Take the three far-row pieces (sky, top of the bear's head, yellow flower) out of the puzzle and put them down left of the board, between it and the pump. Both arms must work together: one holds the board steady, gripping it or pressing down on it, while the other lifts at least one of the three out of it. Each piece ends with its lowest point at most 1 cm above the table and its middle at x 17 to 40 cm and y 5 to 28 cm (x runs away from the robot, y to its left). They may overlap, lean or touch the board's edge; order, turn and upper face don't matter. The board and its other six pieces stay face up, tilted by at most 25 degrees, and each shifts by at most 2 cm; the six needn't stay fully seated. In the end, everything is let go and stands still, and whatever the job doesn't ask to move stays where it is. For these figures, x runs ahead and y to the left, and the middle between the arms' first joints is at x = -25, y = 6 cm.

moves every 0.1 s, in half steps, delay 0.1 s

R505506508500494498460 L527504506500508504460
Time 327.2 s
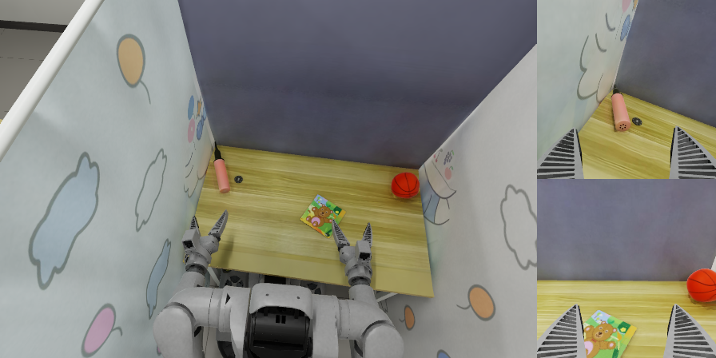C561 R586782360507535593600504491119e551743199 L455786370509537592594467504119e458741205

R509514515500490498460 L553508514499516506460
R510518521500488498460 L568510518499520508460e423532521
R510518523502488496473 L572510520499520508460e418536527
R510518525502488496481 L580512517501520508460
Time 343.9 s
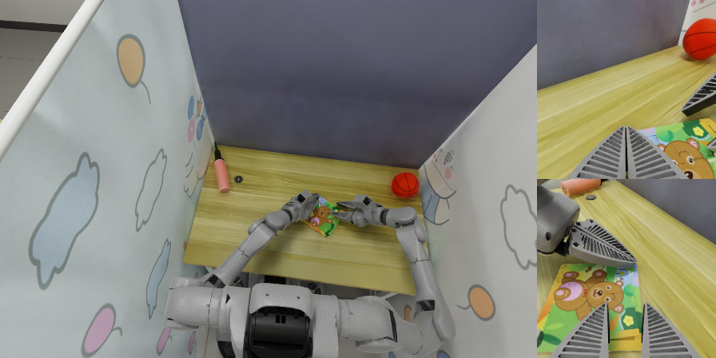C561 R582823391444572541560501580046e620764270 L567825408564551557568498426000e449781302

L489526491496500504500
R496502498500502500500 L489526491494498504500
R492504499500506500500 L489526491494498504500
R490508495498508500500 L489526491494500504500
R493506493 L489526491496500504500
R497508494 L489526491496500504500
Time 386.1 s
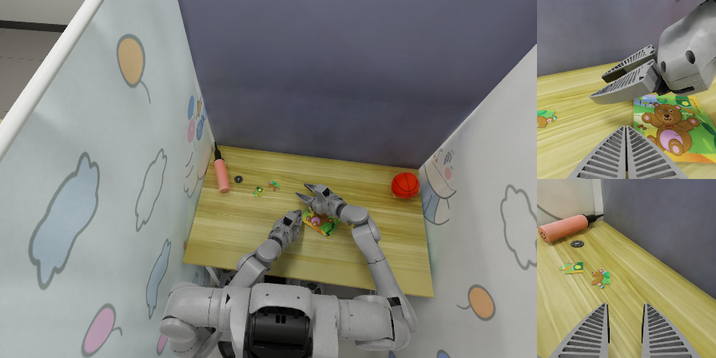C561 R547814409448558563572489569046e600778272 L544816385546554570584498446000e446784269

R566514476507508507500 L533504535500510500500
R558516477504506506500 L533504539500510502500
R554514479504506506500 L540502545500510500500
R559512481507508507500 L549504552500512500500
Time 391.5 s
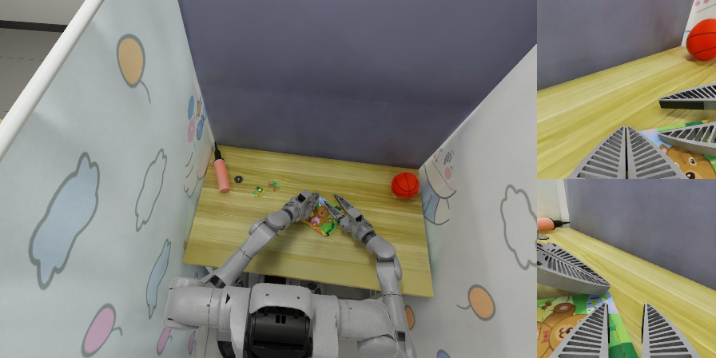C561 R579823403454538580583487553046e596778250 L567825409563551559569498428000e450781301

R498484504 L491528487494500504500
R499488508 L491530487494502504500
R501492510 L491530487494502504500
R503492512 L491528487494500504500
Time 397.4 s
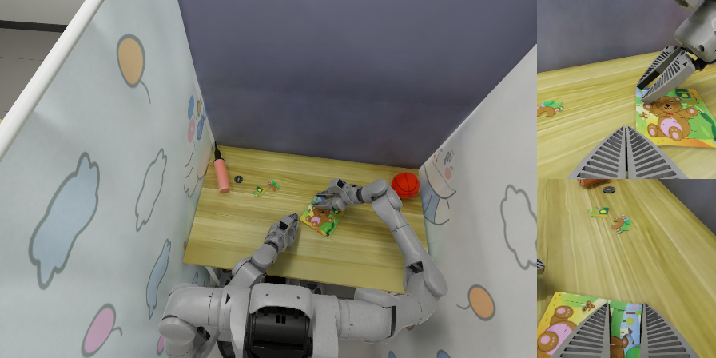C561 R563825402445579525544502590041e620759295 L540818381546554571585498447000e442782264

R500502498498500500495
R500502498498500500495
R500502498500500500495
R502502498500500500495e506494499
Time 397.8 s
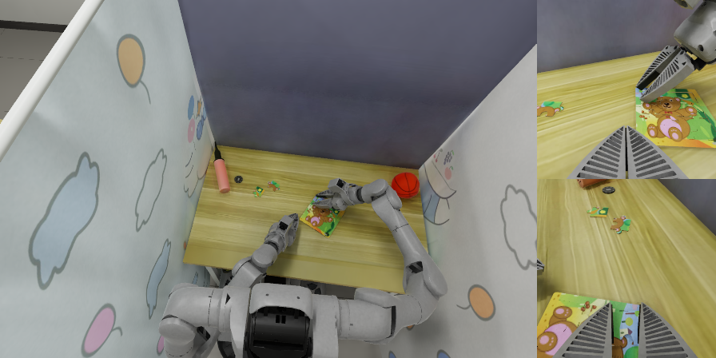C561 R563825402445579525544502590034e620759295 L540818381546554571585498447000e442782264

R502502498500500500495
R502502498500500500495
R500498500500500500495
R500494500500500500509
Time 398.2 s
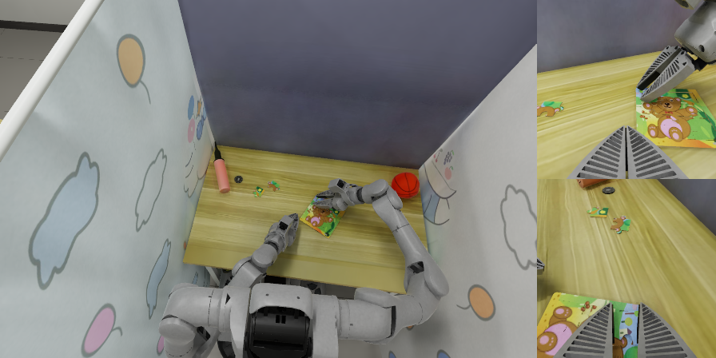C561 R563825402445579525544502590033e621758295 L540818381546554571585498447000e442782264

R500488500
R500480500
R498482502
R501486506
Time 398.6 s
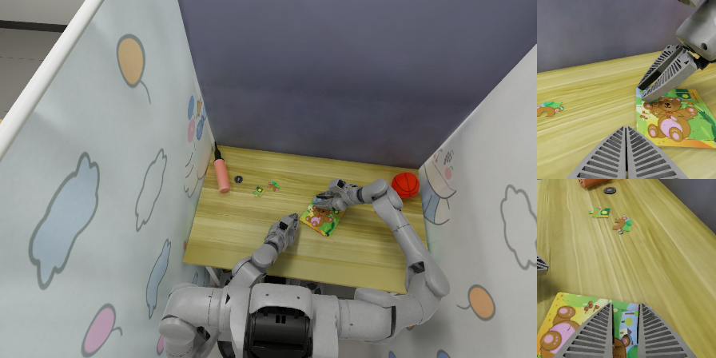C561 R563824401445580525544503590033e621758295 L540818381546554571585498447000e442782264

R501490506e506490505
R501492506
R503494506
R498494504
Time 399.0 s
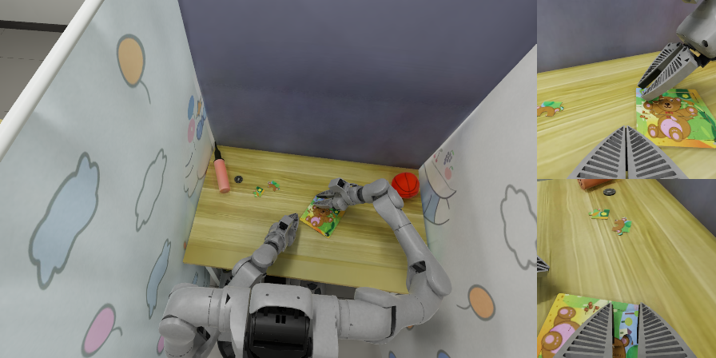C561 R563823401445579525544503590033e622757295 L540818381546554571585498447000e442782264

R500494504
R500496504
R500496502
hold
hold
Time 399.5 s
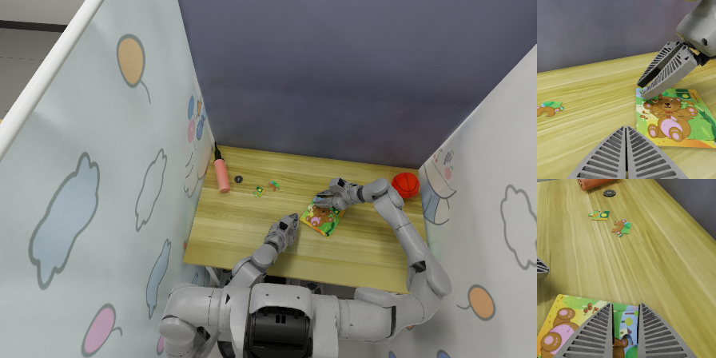C561 R563822401445579525544502590033e622757295 L540818381546554571585498447000e442782264

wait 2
R470498503500502500500
R442498503500504500500
R424500498498504500500
R422502499498504500500
R444500501
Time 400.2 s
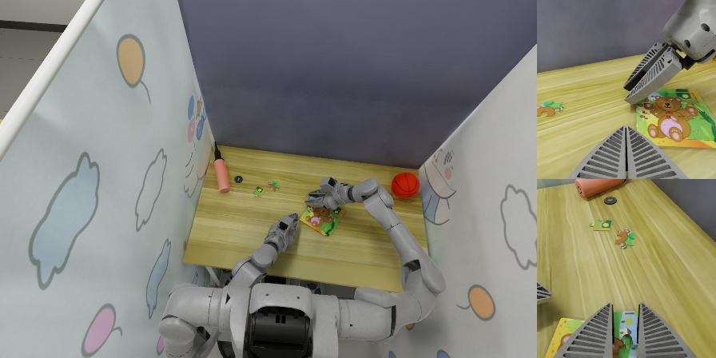C561 R552822402445579527547503588033e619759297 L540818381546554571585498447000e442782264

R444502501500502498500
R436506501500504498500
R432504500
R432504500500504500500
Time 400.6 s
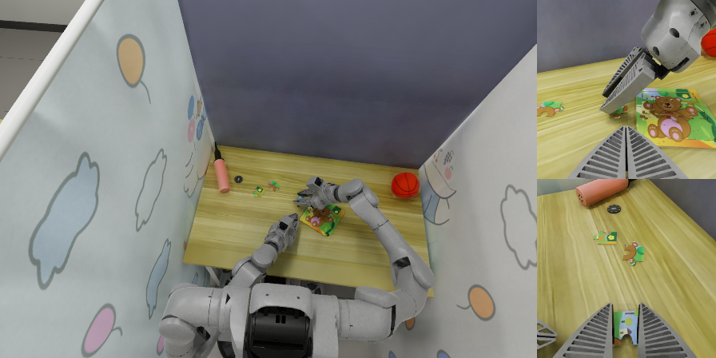C561 R540822402446579528549503587033e612763301 L540818381546554571585498447000e442782264

R428504500
R430504498500502500500
R434504502500504500500
R442504501
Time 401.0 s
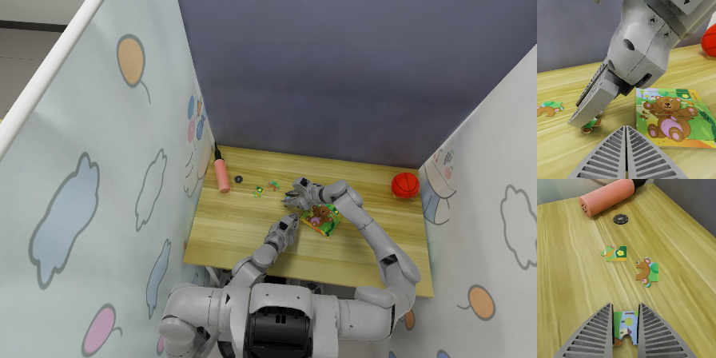C561 R527822403447579530551502586033e605767304 L540818381546554571585498447000e442782264

R448504498
R464504501500502500500
R474508500
R478512500
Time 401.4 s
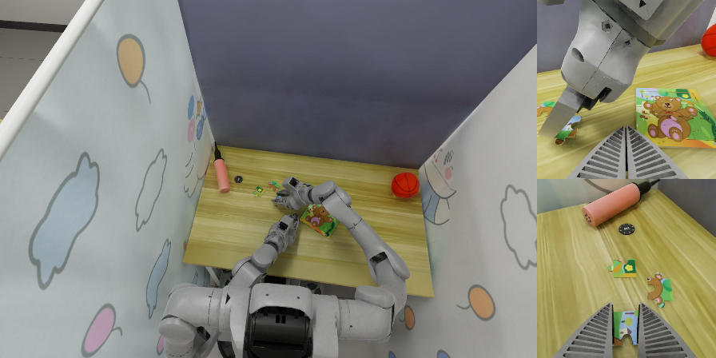C561 R517822403447579531552503585033e598769306 L540818381546554571585498447000e442782264

R480516498498502498500
R486512499
R488510499
R492510499
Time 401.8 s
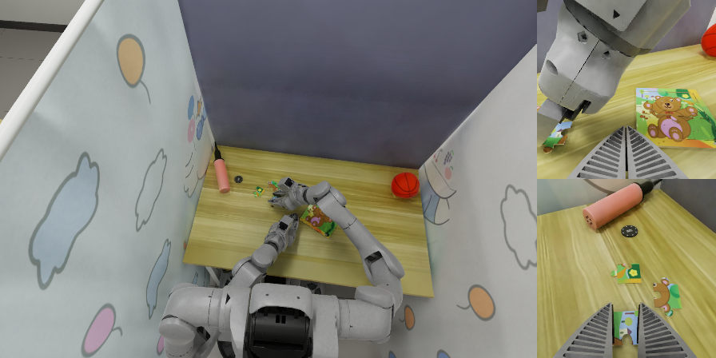C561 R513824403447579531553503585033e595770307 L540818381546554571585498447000e442782264

R492510499
R492510499500502498500
R492510499
R494510497
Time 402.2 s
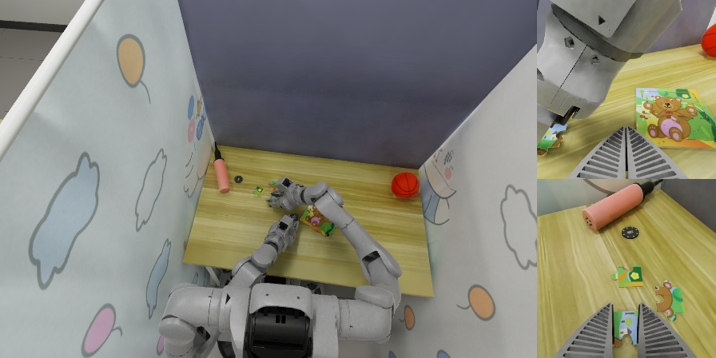C561 R512824404447579531554503584033e593771307 L540818381546554571585498447000e442782264

R497510494
R502510496e506496501
R502510496e506496501
R504506500
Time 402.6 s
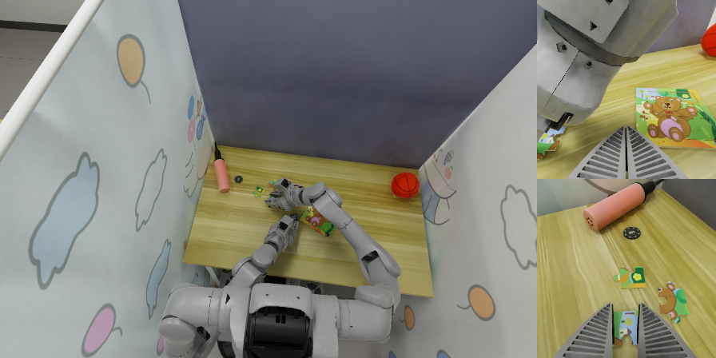C561 R511825403447579531554503584033e593771307 L540818381546554571585498447000e442782264

R502504498
hold
hold
hold
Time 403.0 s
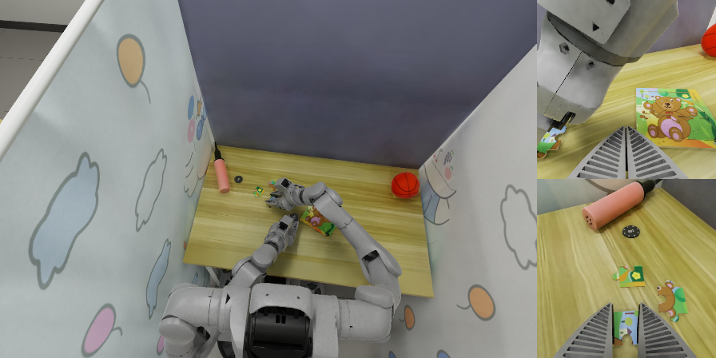C561 R511825403448579531554503584033e593771307 L540818381546554571585498447000e442782264

hold
hold
hold
hold
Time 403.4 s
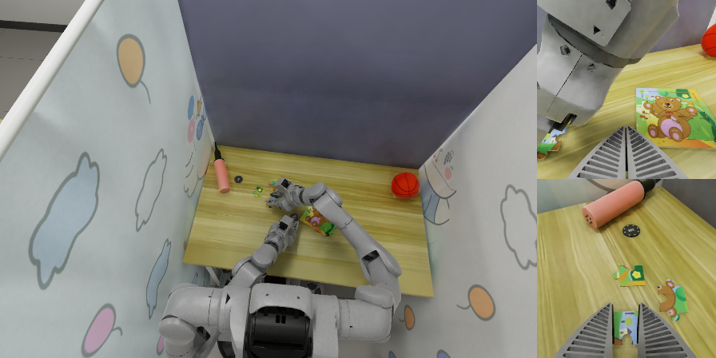C561 R511825403448580531554503584033e593771307 L540818381546554571585498447000e442782264

hold
R498500500500500500517
R498500500500500500517
R500500500500500500510
hold
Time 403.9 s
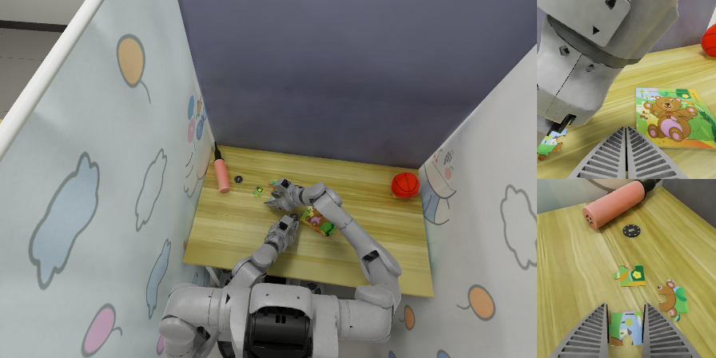C561 R511825403448580531554503584048e593771307 L540818381546554571585498447000e442782264

hold
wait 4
R500488500
R500476500
R516462503503500506500
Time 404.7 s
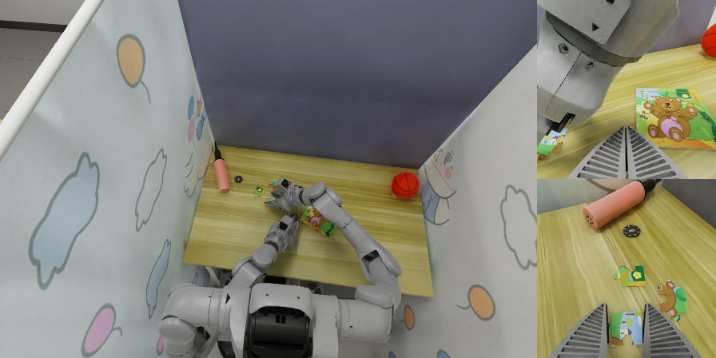C561 R511824403448580531554503584049e594770307 L540818381546554571585498447000e442782264

R535454507507502509500
R549456504507502509500
R552456498505500512500
R550458502507500511500
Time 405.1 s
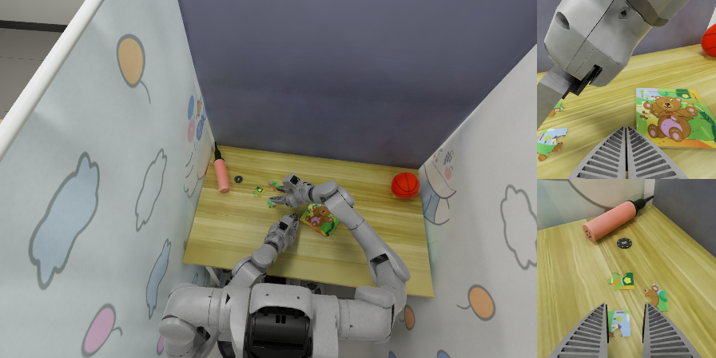C561 R517814405443575535554503584049e599769305 L540818381546554571585498447000e442782264

R546464498507500509500
R526484494503500506500e531490481
R510500495e517492492
R504504500
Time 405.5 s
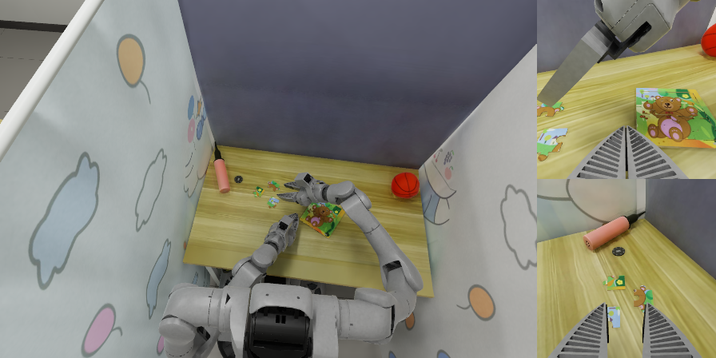C561 R524808405439570537554503584049e606768300 L540818381546554571585498447000e442782264

hold
hold
hold
hold
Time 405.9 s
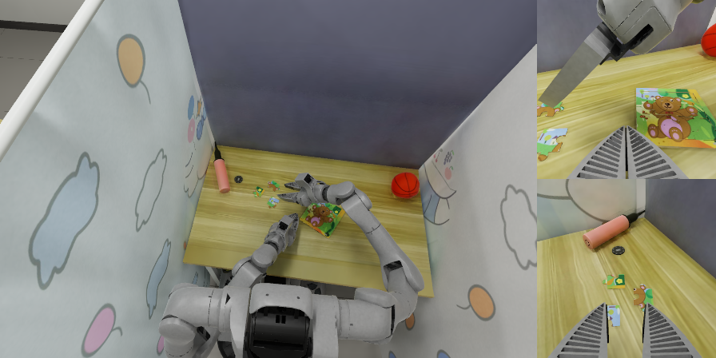C561 R524808405439570537554503584049e607767300 L540818381546554571585498447000e442782264

hold
hold
hold
hold
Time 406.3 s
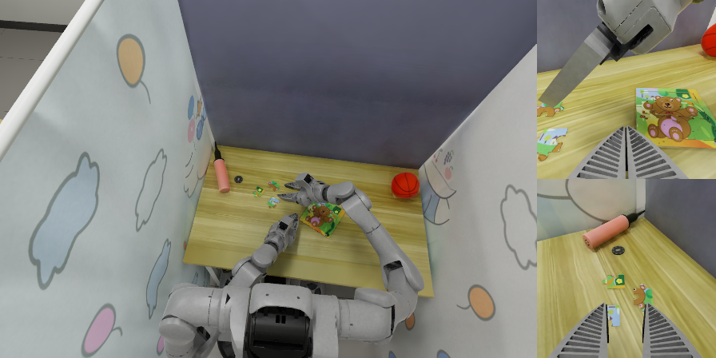C561 R525808405439570537554503584049e607767300 L540818381546554571585498447000e442782264

hold
hold
hold
hold
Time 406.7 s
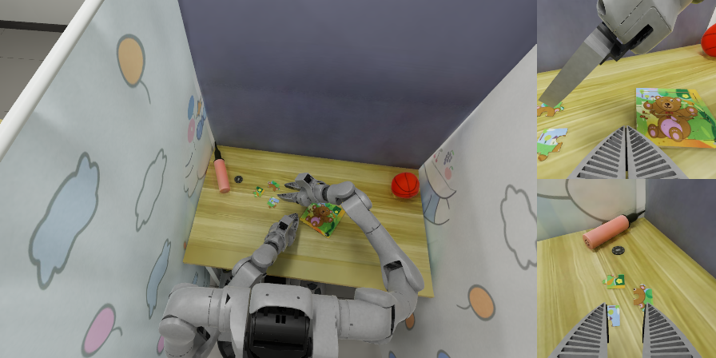C561 R525808405439570537554503584049e607767300 L540818381546554571585498447000e442782264

done
